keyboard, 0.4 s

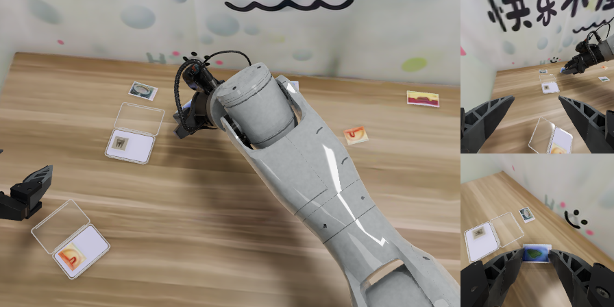R -67 760 445, -43 77 47, 73 -1 69, 45. L -296 620 277, 28 60 75, 94 -1 -35, 79. Camera 801, 0 91 43, 100 0 0

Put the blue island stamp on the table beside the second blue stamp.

R> d39 w27 e16 x4
